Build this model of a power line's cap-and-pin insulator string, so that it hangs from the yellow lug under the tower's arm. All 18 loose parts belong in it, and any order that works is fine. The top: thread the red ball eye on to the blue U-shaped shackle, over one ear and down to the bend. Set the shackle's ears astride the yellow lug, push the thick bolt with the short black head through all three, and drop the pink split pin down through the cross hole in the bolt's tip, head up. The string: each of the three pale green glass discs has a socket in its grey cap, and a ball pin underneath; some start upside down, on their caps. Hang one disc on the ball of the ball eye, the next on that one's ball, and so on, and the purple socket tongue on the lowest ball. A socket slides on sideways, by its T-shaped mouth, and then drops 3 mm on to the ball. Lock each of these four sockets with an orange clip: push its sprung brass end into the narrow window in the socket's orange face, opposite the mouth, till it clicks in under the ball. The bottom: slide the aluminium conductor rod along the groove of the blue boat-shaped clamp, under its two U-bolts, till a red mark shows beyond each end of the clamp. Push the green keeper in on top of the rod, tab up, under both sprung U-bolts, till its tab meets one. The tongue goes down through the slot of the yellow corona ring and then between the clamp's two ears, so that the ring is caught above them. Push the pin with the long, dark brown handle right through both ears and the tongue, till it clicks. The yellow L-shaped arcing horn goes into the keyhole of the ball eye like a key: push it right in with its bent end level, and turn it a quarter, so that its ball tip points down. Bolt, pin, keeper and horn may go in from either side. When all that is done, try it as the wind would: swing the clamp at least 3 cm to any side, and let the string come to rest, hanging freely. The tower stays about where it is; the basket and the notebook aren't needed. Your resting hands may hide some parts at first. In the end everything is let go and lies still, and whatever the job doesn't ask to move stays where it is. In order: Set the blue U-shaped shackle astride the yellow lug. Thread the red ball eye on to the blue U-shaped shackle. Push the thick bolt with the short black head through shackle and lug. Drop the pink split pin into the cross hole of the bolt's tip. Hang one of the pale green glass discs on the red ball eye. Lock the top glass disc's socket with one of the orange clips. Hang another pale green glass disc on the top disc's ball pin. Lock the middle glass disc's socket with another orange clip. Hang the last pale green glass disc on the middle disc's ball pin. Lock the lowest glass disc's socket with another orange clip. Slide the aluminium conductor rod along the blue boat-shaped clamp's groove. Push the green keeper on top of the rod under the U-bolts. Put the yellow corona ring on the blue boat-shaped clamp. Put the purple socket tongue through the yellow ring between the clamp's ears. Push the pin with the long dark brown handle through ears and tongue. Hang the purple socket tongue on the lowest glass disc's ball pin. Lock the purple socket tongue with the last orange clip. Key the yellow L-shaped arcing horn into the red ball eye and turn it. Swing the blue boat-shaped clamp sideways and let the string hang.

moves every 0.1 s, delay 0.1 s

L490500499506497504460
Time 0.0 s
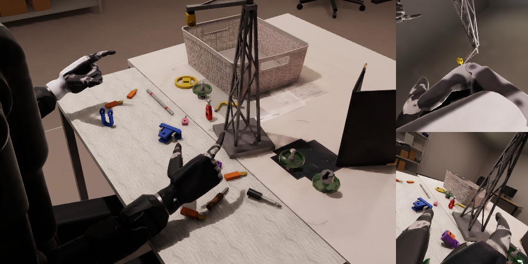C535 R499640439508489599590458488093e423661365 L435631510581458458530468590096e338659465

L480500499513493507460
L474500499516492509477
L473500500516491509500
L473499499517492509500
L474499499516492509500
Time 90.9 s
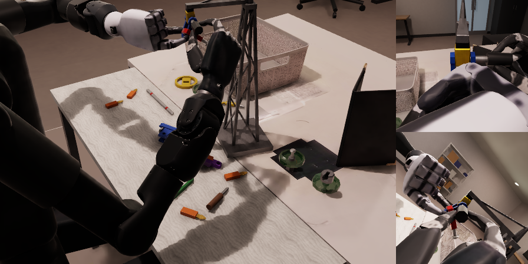C535 R499584462456483588569430520016e468646381 L492592471594523525526498404031e402596534

R499501503 L500500500
R498501505501501500490 L499500500501501500490
R497500507
R497499509
R500500500 L500500500
R500500500 L500500500500500500490
hold
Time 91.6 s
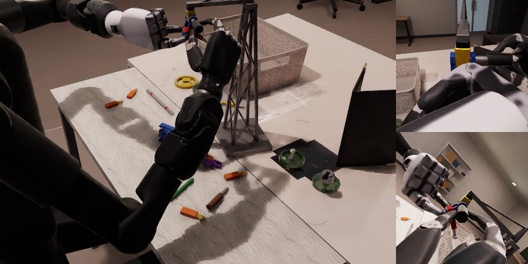C535 R499584463458481589569430518016e468646382 L492592472594523525526499403031e402596534

hold
hold
L500500499500500500524
L500500499500500500524
L500500499500500500513
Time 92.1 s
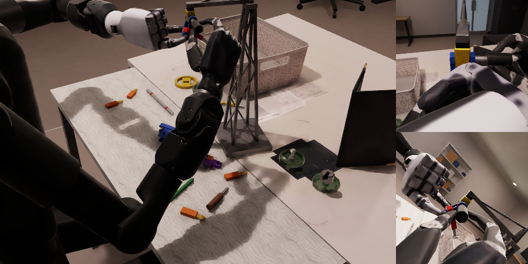C535 R498585463457483588568430520016e468646382 L492592472594523525526499403041e402596534

R502500499 L500500502500499500505
R502500499
R502499499
R502499499
R502499499
R502500499
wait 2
L496499499
L491499497
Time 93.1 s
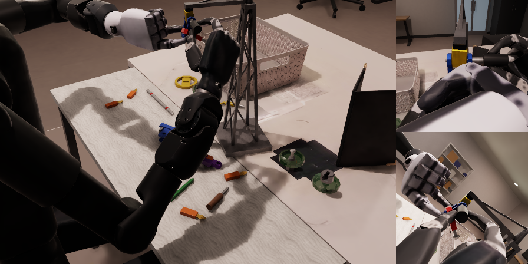C535 R498585463457483588568430520016e468646382 L492592471594522525526498403042e402596534

L489499496
L488499497
L488499497
L489499498
L494500500
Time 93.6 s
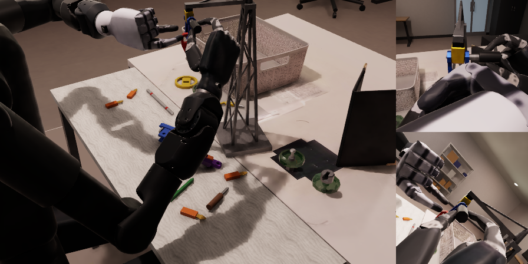C535 R498585463457482588568430520016e468646382 L487591470594522525525498403042e400595535

L495500500
L494500500
L493499500
L493499500
L493499500
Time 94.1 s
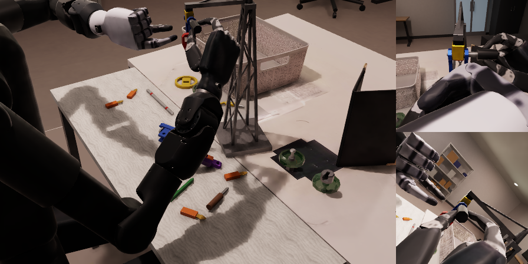C535 R498585463457482588568430520016e468646382 L484590469594522524525498403042e399595536

L493499500
L496500500e497494502
Le498494501
hold
hold
